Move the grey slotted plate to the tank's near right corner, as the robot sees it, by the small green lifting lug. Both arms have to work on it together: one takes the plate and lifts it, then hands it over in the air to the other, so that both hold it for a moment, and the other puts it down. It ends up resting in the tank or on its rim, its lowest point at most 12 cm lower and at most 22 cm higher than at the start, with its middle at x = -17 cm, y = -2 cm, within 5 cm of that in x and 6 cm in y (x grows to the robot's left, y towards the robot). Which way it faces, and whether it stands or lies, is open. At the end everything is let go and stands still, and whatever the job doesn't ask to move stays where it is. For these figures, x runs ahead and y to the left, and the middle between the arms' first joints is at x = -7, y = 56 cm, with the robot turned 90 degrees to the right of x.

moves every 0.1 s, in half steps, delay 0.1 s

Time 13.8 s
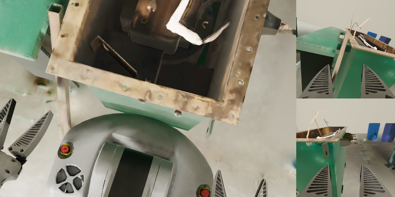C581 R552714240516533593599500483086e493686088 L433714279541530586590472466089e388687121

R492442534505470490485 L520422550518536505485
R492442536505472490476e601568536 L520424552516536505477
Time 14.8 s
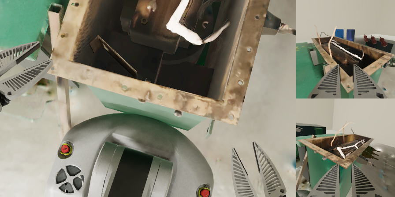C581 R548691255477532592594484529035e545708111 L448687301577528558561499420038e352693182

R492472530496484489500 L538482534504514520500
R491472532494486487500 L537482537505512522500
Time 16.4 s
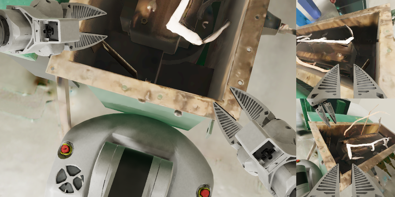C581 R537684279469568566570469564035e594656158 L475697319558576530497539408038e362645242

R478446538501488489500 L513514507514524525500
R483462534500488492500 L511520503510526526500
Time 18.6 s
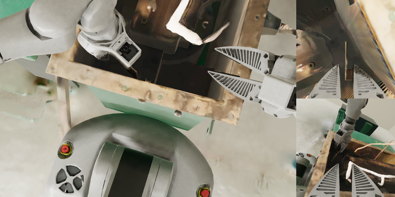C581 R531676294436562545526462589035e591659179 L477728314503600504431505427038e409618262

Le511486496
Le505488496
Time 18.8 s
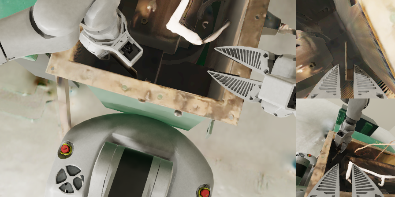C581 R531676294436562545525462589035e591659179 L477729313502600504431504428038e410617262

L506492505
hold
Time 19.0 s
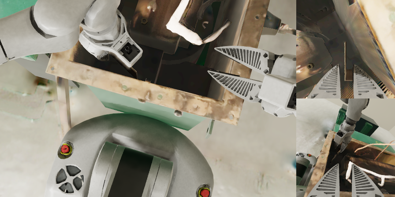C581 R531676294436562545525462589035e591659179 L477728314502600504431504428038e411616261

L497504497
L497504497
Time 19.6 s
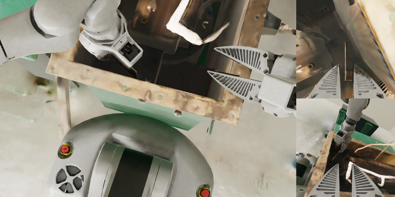C581 R531676294436562545525461589035e591659180 L477728314502600504431504428038e411616261

L506540498490498501500
L501558497492498502500
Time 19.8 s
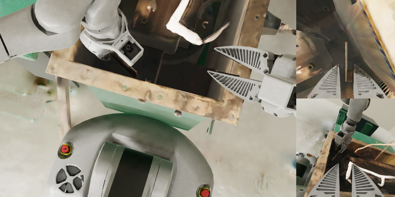C581 R531676294436562545525461589035e591659180 L478730314502600502431503428038e413618262

L501564496e532514503
L499552496e529502499
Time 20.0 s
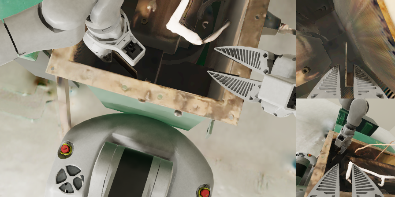C581 R531676294436562545525461589035e591659180 L478737313501600499431500427038e415620262

L504520505
L504506505500500500462
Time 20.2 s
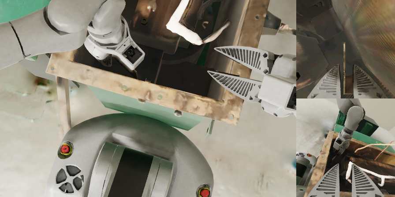C581 R531676294436562545525461589035e591659180 L478741313501600499431500427038e418620262

L501504502500500500462
L499504496498500501482
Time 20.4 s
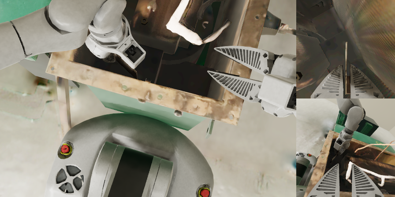C581 R531676294436562545525461589035e591659180 L478741314501600499431500427012e418620262

L499504496
L499504496
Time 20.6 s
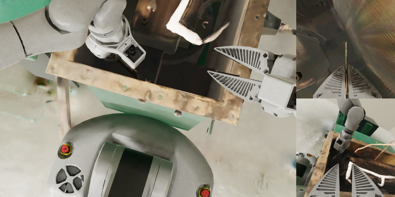C581 R531676294436562545525461589035e591659180 L478741314501600499431500427004e419621262

L499502496
L501484497501498497496
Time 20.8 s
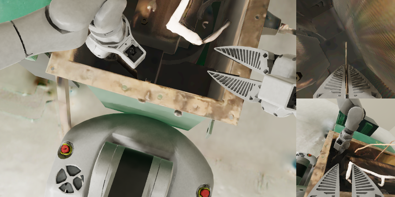C581 R531676294436562545525461589035e591659180 L478741314501600499431500427004e419621262

L504468501502498493496
L507434510507494487496
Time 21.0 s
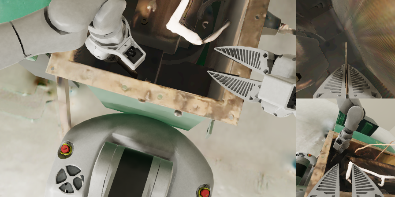C581 R531676294436562545525461589035e591659180 L478740313502600499431501428004e417620262

L511414515509492482496e458438480
L515396516507490477496e444434474
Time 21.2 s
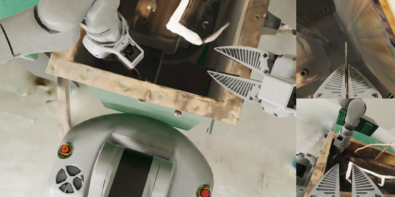C581 R531676294436562545525461589035e591659180 L479734313507600500433505426004e413616261

L517380520509488474496
L518394511503486468496
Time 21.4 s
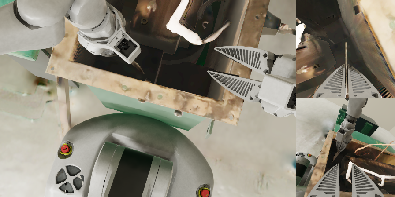C581 R531676294436562545525461589035e591659180 L481724314515599503436512424004e408610259

L516412505498484465496
L513432502494484466496
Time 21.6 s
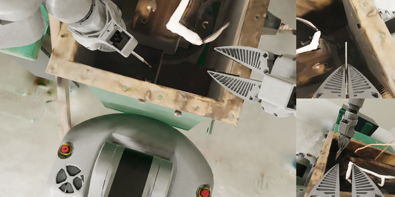C581 R531676294436562545525461589035e591659180 L484715314526596504441519421004e400607256

L514442498492484467496
L513452494490484468496
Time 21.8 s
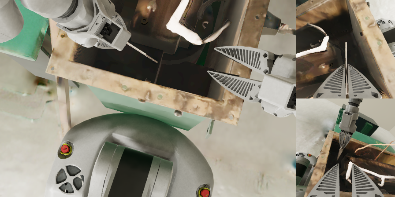C581 R531676294436562545525461589035e591659180 L486708313537593503448523418004e393608254

L515456493489484466496
L514462491487484466496
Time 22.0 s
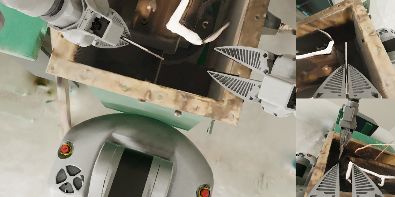C581 R531676294436562545525461589035e591659180 L488703312548588502455526414004e387609253

L512464492488484468496
L512464492488486468496
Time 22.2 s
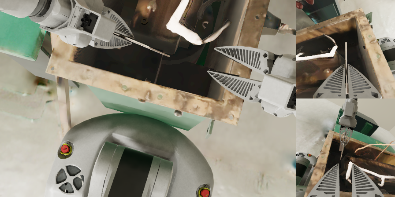C581 R531676294436562545525461589035e591659180 L490700311557582501463526411004e381612251

L512462490487486466496
L505478496493490479496
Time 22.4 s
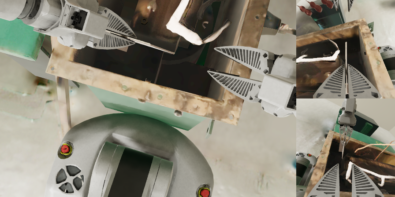C581 R531676294436562545525461589035e591659180 L491696310566575500471526408004e376614249

L498494501498496494496
hold
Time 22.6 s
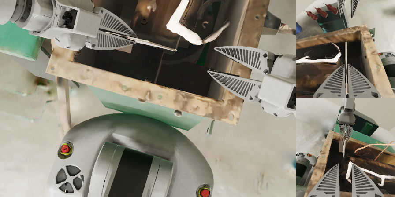C581 R531676294436562545525461589035e591659180 L492694310570571501475526407004e373616248

L501496502
L501496502
L501496502
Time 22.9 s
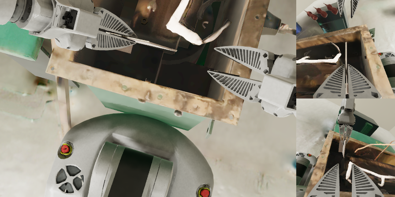C581 R531676294436562545525461589035e591659180 L492694309570571501475526407004e373616248

hold
hold
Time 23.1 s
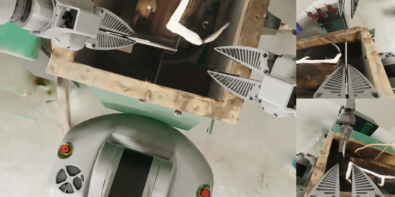C581 R531676294436562545525461589035e591659180 L492694310571571501475526407004e373616248

hold
R477504507496500501500
R454506514492500502500
R436508522491500505500
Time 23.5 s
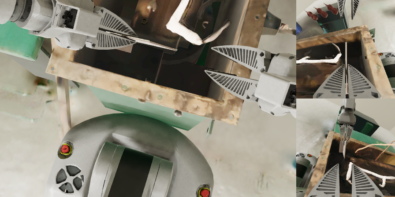C581 R529676295435563544525463590035e590659182 L492694310570571501475526407004e373616248

R428508524491498505500
R447506517492498502500
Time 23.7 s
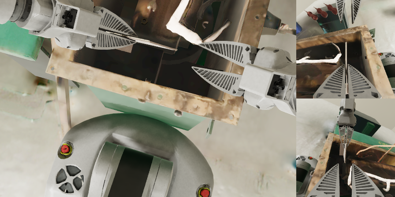C581 R522677297434563541525467591035e589659186 L492694310570571501475526407004e373616248

R447508519492500502500e487486533
R441516525492502502500e484488536
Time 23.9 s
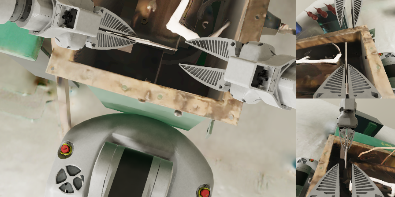C581 R517679299433564539525470592035e587659190 L492694310570571501475526407005e373616248

R454502521496502501500
R456516520496500501500
